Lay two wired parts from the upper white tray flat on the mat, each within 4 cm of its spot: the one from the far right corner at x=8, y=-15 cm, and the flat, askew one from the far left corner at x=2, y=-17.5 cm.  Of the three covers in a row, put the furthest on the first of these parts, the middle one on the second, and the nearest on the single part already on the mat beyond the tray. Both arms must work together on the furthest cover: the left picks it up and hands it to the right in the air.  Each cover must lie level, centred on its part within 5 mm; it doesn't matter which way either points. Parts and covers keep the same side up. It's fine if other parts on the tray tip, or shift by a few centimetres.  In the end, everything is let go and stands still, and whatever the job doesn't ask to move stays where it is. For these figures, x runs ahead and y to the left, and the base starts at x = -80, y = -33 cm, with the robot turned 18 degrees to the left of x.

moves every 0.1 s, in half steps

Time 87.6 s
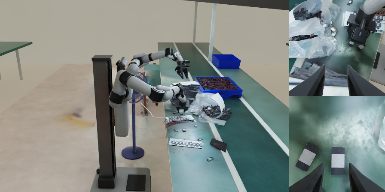C520 R571709720502588547600500497036e519641633 L580652754521577439405500468033e486630805

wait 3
R502502498
R504502498
R504506498
R502508498
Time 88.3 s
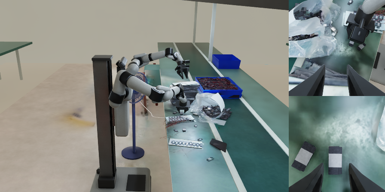C520 R572710720503588548600499496036e519641633 L580652754521577439405500468033e486630805

R498510498
R498508498
R498506500
R500504500
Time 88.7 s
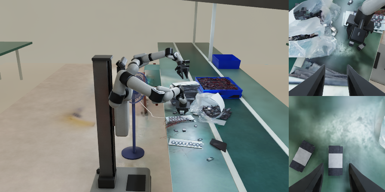C520 R572711720502588547600500497036e519642633 L580652754521577439405500468033e486630805

hold
hold
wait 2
R498500500502500502494
R498500500500500502494
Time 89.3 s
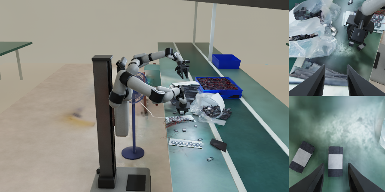C520 R572711720502588548600500497032e519642633 L580652754521577439405500468033e486630805

R500500498500500502488
R500498498500500500488
R498498500500500500488
R498498500500500500492
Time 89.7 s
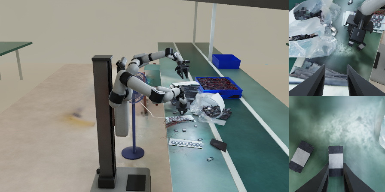C520 R573712720502588548600500497020e519642633 L580652754521577439405500468033e486630805

R498498498500500502494
R498498498500500502494
R498498500500500500504
hold
R498490498
R498484498
R500466498
R498450500
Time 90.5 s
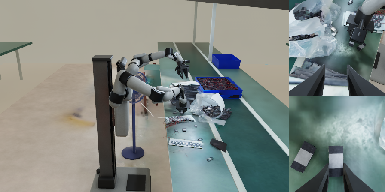C520 R572709720501588548600500497020e519640632 L580652754521577439405500468033e486630805

R496432486
R493424468
R488446444498508502500
R486468428500514500500
